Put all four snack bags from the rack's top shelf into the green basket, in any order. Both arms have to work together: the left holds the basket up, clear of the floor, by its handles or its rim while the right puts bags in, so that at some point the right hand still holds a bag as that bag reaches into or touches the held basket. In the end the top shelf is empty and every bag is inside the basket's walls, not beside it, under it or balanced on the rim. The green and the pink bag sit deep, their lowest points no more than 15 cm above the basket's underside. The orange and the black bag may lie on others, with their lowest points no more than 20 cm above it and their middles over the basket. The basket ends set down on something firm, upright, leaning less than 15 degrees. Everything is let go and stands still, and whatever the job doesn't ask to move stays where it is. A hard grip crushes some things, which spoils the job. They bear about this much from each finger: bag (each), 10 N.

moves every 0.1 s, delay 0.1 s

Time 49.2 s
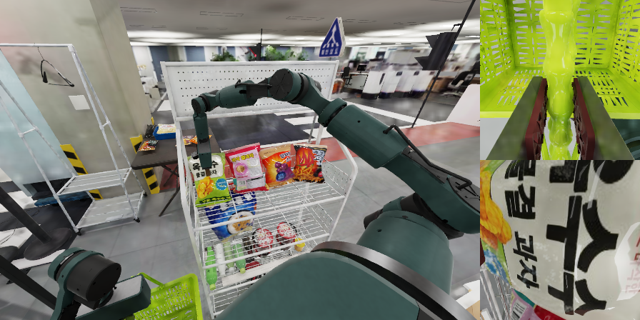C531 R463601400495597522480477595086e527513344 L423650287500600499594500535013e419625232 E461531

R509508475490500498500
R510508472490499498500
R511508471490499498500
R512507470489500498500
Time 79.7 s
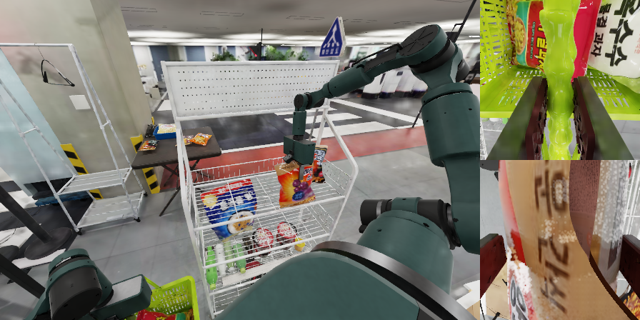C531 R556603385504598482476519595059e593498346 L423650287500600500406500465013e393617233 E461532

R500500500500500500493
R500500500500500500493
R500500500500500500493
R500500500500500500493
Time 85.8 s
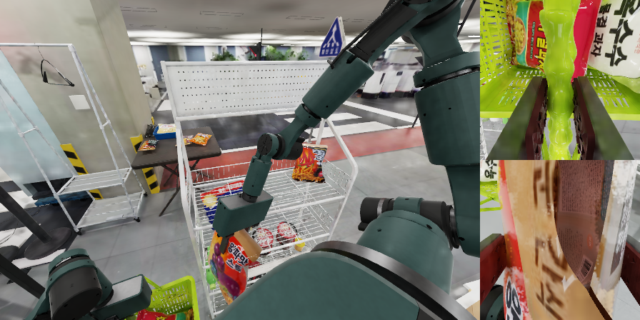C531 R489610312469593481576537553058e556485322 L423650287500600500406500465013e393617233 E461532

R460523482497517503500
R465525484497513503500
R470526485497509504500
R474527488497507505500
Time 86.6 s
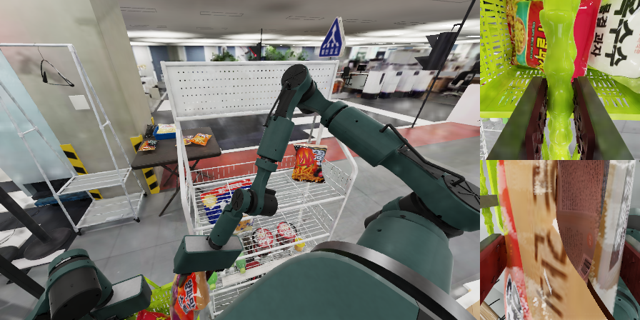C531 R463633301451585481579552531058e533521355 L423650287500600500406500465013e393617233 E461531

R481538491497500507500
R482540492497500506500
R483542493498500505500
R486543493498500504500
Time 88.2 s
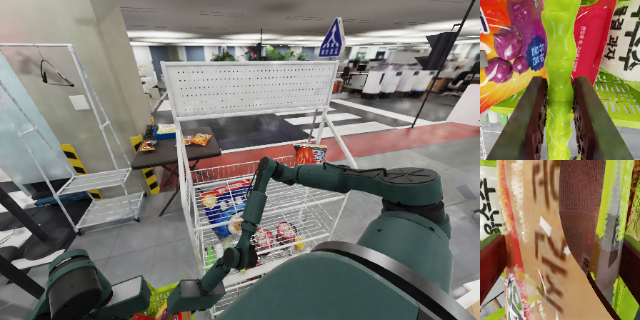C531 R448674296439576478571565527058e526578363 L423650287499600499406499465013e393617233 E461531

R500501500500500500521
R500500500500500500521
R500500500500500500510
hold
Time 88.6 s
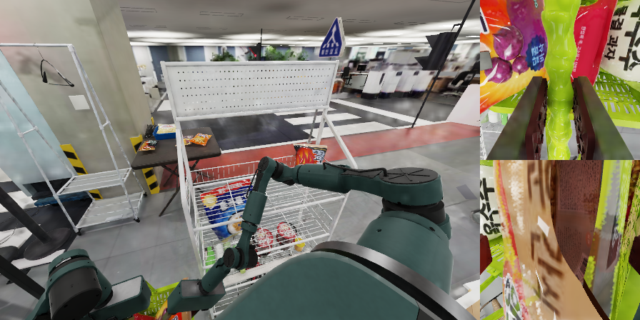C531 R448674296439576478571565527078e526578363 L423650287499600499406499465013e393617233 E461531

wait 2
R504495501
R508491503
R515481506
R521473509 Le515508500
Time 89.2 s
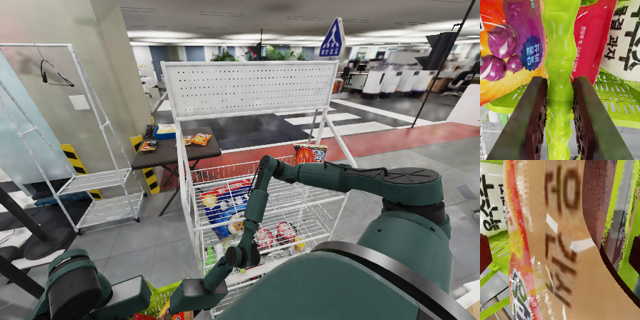C531 R451672296440576477571565527078e528576365 L423650287500600499406499465013e394617233 E461531

R525469511 Le519510499
R527467512
R533462514501501499500
R539458516502501498500
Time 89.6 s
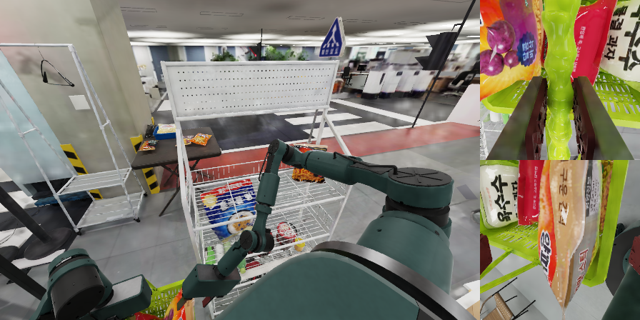C531 R464656301440577477572564527078e538561371 L423650287500600499406500465013e398619233 E461531

R540457517502499497506 L499500500499497500490e518508500
R539458518503498496506 L500500500499494500490e520509499
R537460519505494495500 L501500499500487500490
R535462519506491494500 L500500500500482500490
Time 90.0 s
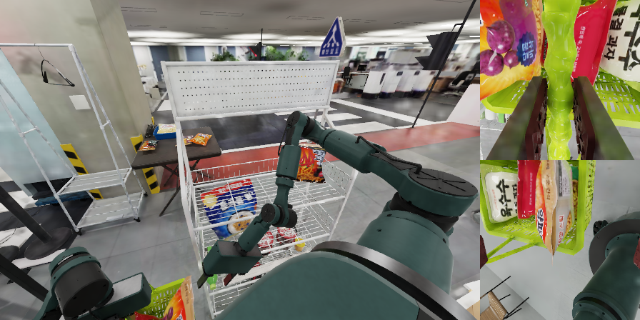C531 R481639308446581478574558533084e551535370 L423650287500600499410500455013e402621233 E461532

R532464521509488492500 L500500499500475500490
R531466521511485490500 L501500499500470500490
R531465524514480488500 L501501499500468500490
R532464527516477487500 L501501499500467500490e527506499
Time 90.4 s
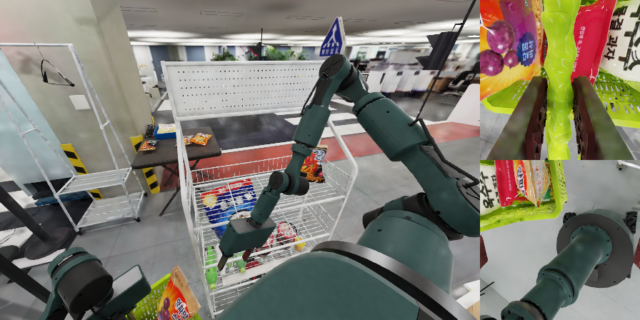C531 R494627314461590480573543553084e560505354 L423650288500600500432499426013e408623232 E461532

R533463529517476486500 L500500499499468500490e527505499
R536463529517475486500 L501500498499468499490
R537465533517476487500 L501501498500467499490
R538468535517478488500 L501501499500467500490
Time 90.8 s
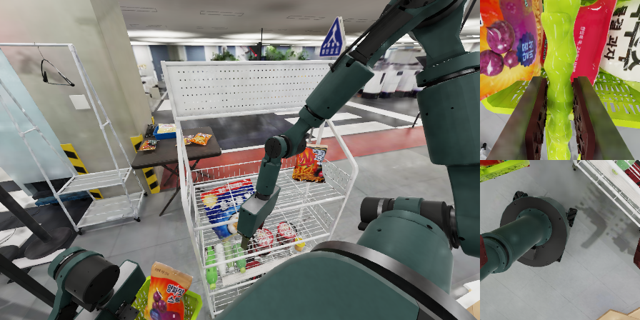C531 R511611328489599495550510586084e563482316 L423650288500600500482500402013e418625232 E461532

R540472538516481489500 L500500498499467500490
R541475541514484491500 L500500498499468500490
R542478544513486493500 L501501498499468499490
R543481546513488495500 L501501498499467499490
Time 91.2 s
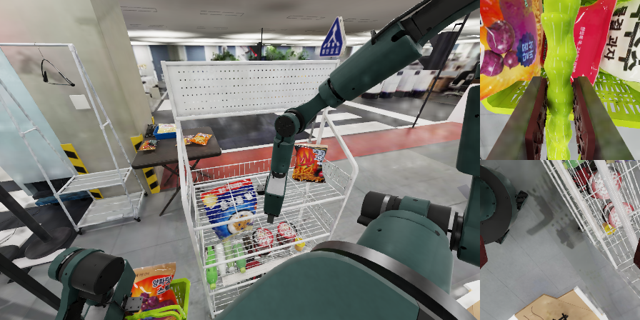C531 R529600345502599516526484595084e572479303 L423650288500600500531500405013e427625232 E461532

R544485550512491497500 L501501497499467500490
R545488552511492498500 L501500498499468500490
R546489553510493499500 L501501498499467499490e516498499
R546489553510493500500 L501501497500467499490e516498499
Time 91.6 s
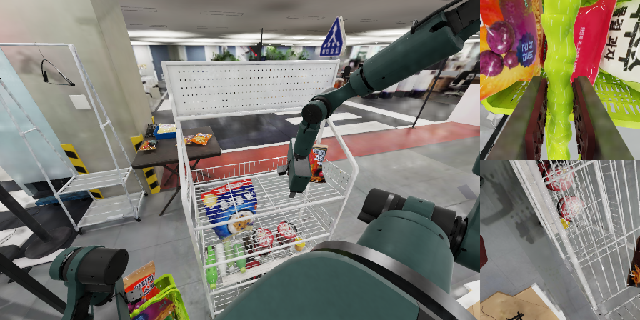C531 R549595366503595531513468594084e586480302 L423650288500600499573499432013e434624232 E461532

R545490552511493500500 L501501497500468500490
R545490552511493499500 L501501497499467500490
R544490551510494499500 L501501497499467499490
R525494529505497500500e523509506 L501501497499482499490e506498500
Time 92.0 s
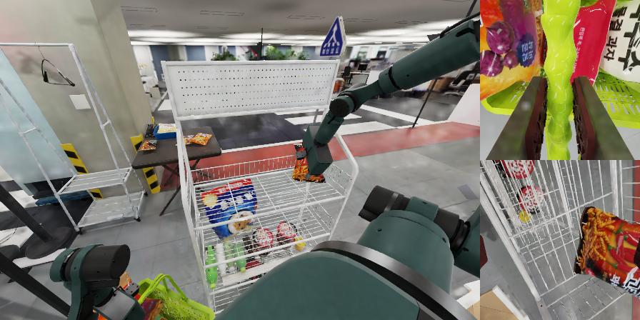C531 R568590389500589546502454589084e601484305 L423650288500600500597500475013e440622232 E461532

R525494528506496500500 L502501497499482499490
R518496521505496499500e518508504 L501501497499486500490e501500500
R518496521504498500500 L501501497499482499490
R511497514502498500500e511506503 L500501497499487499490e501500500
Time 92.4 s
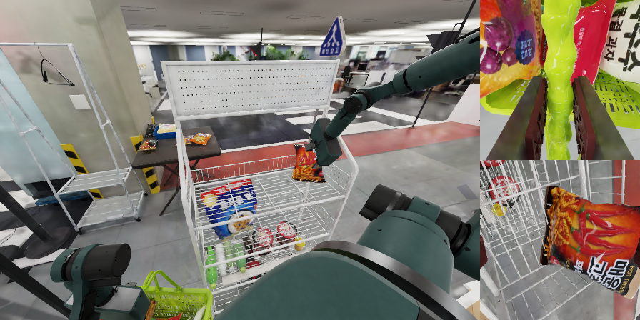C531 R575588398498586552498448585084e610488307 L423650288500600500600500499013e441622232 E461532

R504499505e504502501 L500501496498496500490e494502499
R512497514503498500500 L500501497498486500490
R512497514503498499500e512507503 L500501497499486500490e502500500
R508498509502499500500 L501501497499488499490
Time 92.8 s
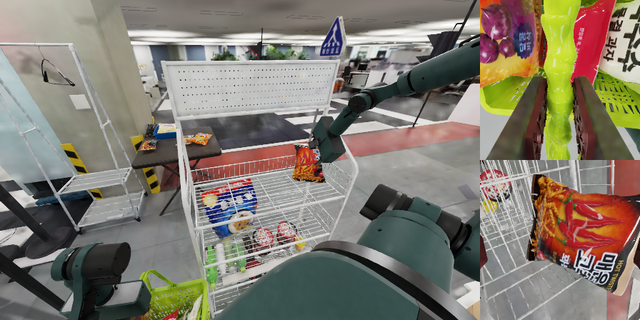C531 R580587404497584555496445584084e614490308 L423650288500600500599500515013e441622233 E461532

R507498509502498500500 L500501497499483499490
R505499506 L501501497499485500490
R501499502e499500500 L501501497499494500490e498502499
L501501497499496500490
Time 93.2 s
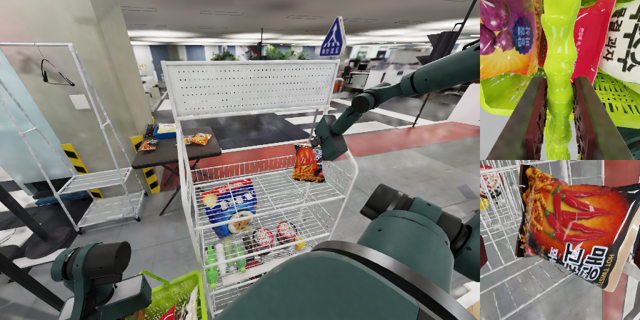C531 R581587405496583556495444583084e616492309 L423650288500600500595500532013e443621232 E461532

L500501497
L500501496
L501501497
L501501497
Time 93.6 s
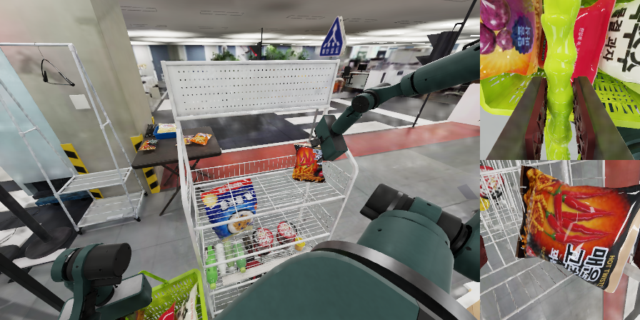C531 R581587405496583555495444583084e616492309 L423650288500600500594500535013e442622232 E461532

L500501497
L500501497
L500501498
hold
hold
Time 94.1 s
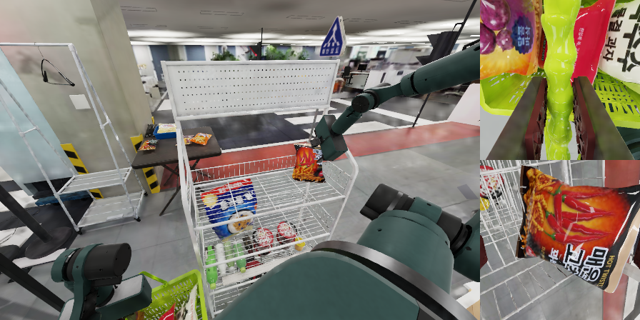C531 R581587405496583556495444583084e616492309 L423650288500600500594500535013e442622232 E461532

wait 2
R502502505499502500500
R503503510498503500500
R507506522494505500500
R510509532491507500500
R512512540490509501500
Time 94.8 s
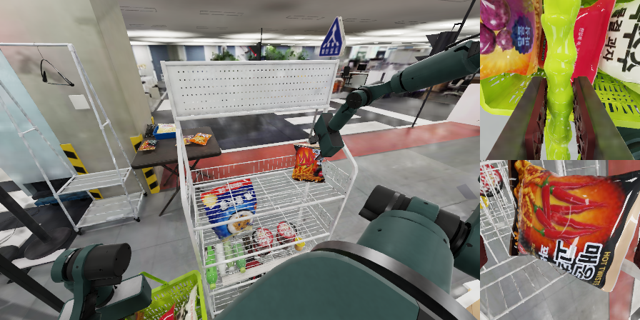C531 R584588415500587550501450586084e613494320 L423650288500600500594500535013e442622232 E461532

R513514543489510501500
R511513538490509500500
R509511532491507500500
R506509523494504500500
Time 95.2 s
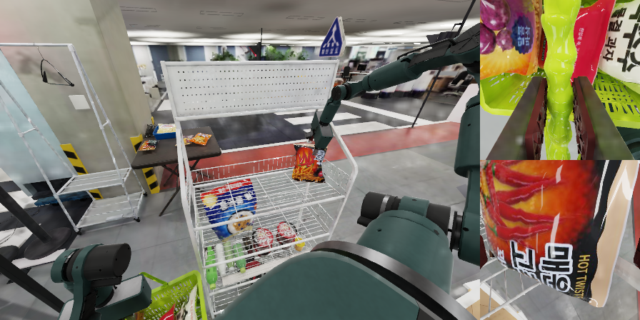C531 R589592431505593537512463592084e608499338 L423650288500600500594500535013e442622232 E461532

R504509517496502500500
R502508512497501501500
R502508510497501501500
R501507503495500501500
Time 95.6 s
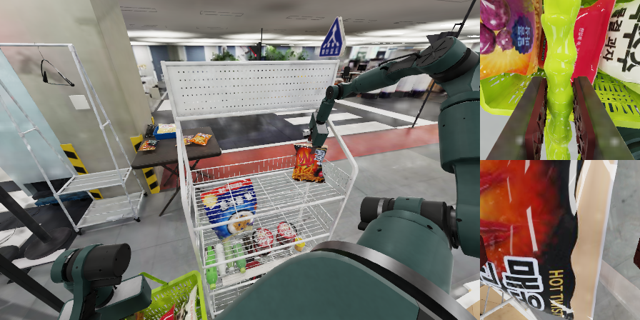C531 R590596437505595532514468593084e605503346 L423650288500600500594500535013e442622232 E461532

R500507497494500501500
R500507494493500501500
R499506493493500501500
R499506492492500501500
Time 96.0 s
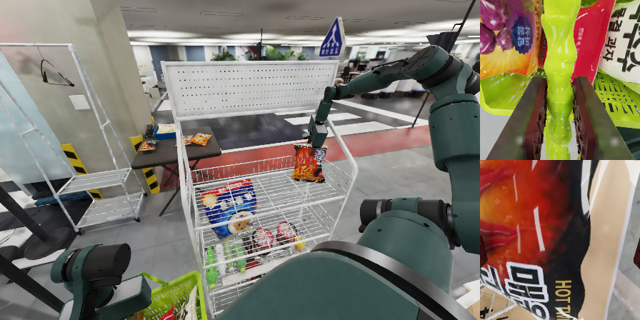C531 R590599435503597523514477596084e604506350 L423650287500600500594500535013e442622232 E461532

R499507491491500501500
R498507489491500501500
R497507487492499501500
R495508479495498501500
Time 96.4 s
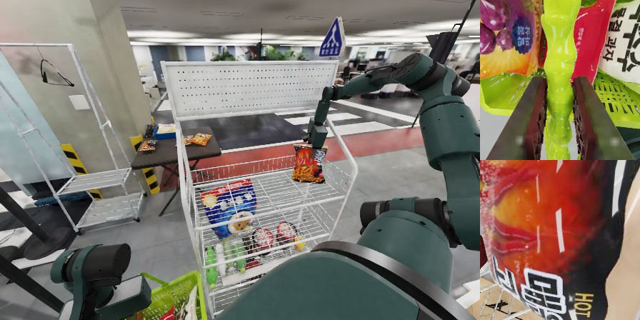C531 R589601431502599511514488598084e602508353 L423650287500600500594500535013e442622232 E461531

R492509473496497501500
R491508471496495501500
R492508472496495500500
R493506473495493500500
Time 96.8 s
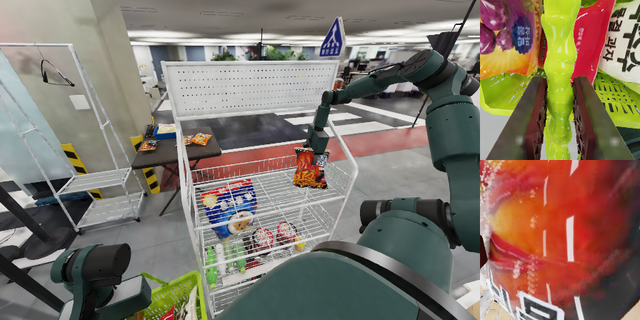C531 R585605419500600504507496600084e605507350 L423650287500600500594500535013e442622232 E461532

R493505474494491500500
R493504477494489499500
R494503478493487499500
R494503478492486500500
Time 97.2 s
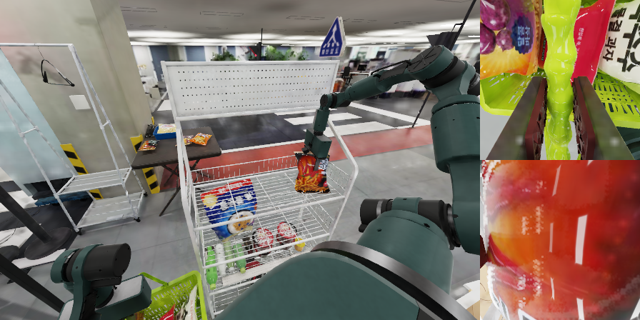C531 R583607410501600497494503600084e606506349 L423650287500600500594500535013e442622232 E461532

R494503479493486500500
R497501482494490499500
R500500485495494499500
R502498487496497499500
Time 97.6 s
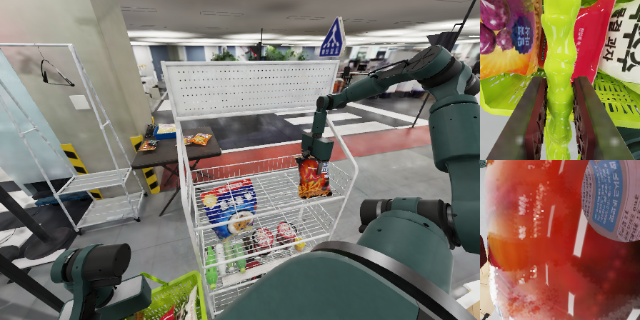C531 R581608401503599486476514596084e605506349 L423650287500600500594500535013e442622232 E461532

R503497488496499499500
R502494490495500499500
R502491492495500499500
R502491493496500499500
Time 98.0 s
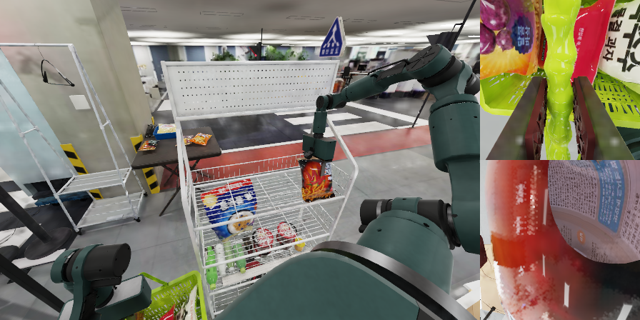C531 R582605397505598480475521595084e604505349 L423650287500600500594500535013e442622232 E461532

R502491494497500499500
R501495498498500499495
R499500502499500500495
R499501503500500500493
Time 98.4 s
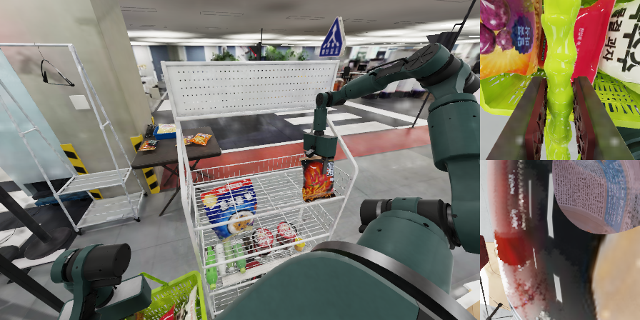C531 R582604396506597476475524594081e603505349 L423650287500600500594500535013e442622232 E461532

R499501502500500500493
R500501502500500500493
R500500502500500500493
R500500501500500500493
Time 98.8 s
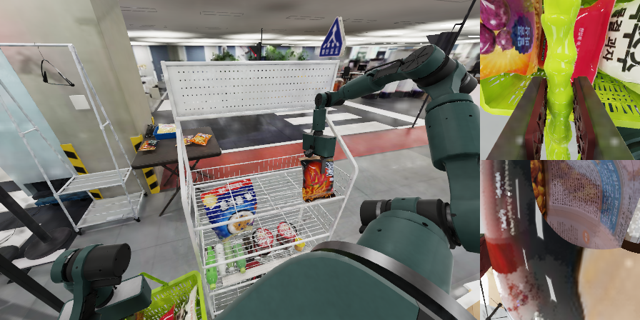C531 R582604397506597476475524594073e603505350 L423650287500600500594500535013e442622232 E461532

R500500501500500500493
R500500500500500500493
R500500500500500500493
R500500500500500500493
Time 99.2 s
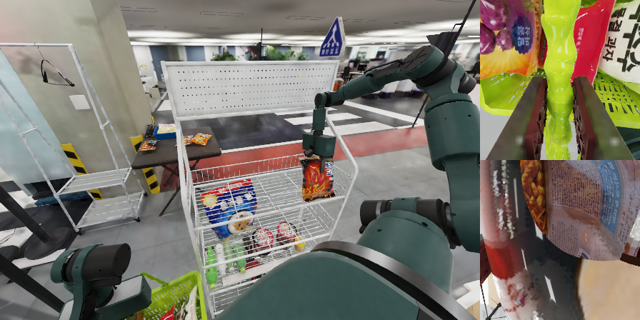C531 R582604397506597476475524594069e602506350 L423650287500600500594500535013e442622232 E461532

R500500500500500500495
R500495500500500500507
R500490500
R499481500499500500500
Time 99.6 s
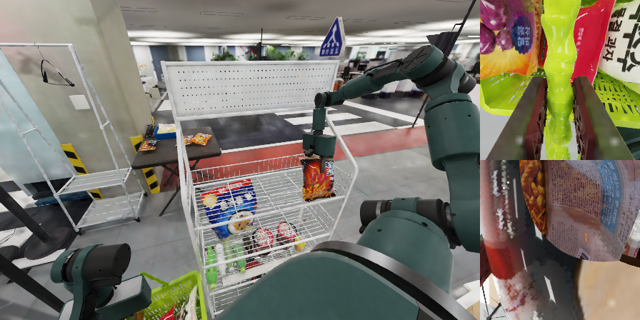C531 R582603397506597476475525594068e602505350 L423650287500600500594500535013e442622232 E461532

R498474499498501500500
R492480491498503500500
R487487483499505500500
R480494471499508500500
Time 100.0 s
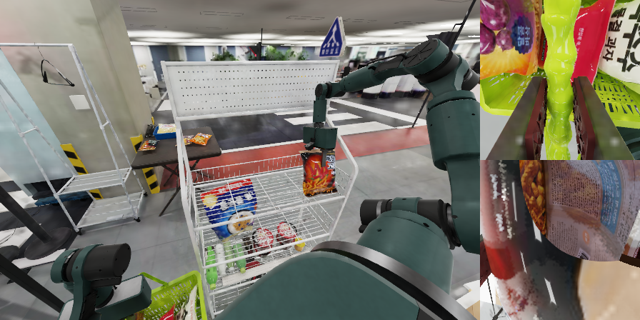C531 R580595394505596474478527594068e601503348 L423650287500600500594500535013e442622232 E461532

R475498462499511500500
R469499453498513500500
R466499449498514500500
R465499448499514501500
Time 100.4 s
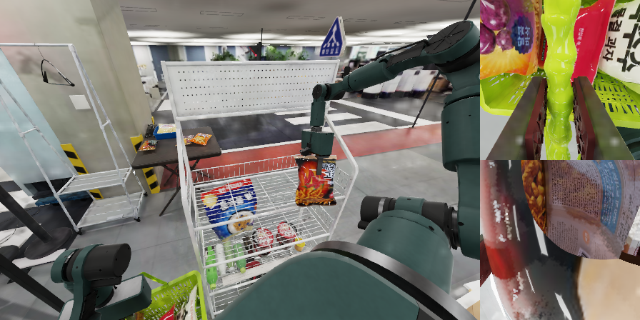C531 R568594377501595470496530595068e602497340 L423650288500600500594500535013e442622232 E461532

R465499448499515501500
R465499447498515500500
R465499448498514500500
R465500450499514500500
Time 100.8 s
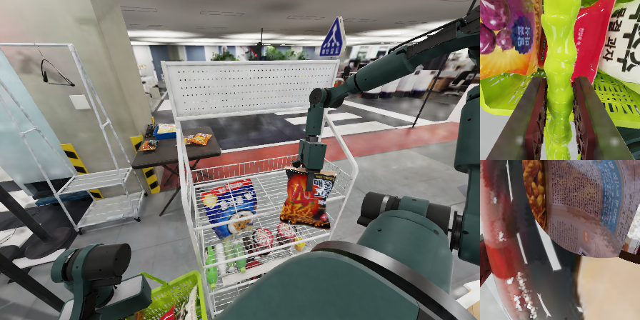C531 R552594352493594468520533592068e600490328 L423650288500600500594500535013e442622232 E461532

R464501453499515500500
R463504457499515500500
R462506461499515500500
R461509467499515500500
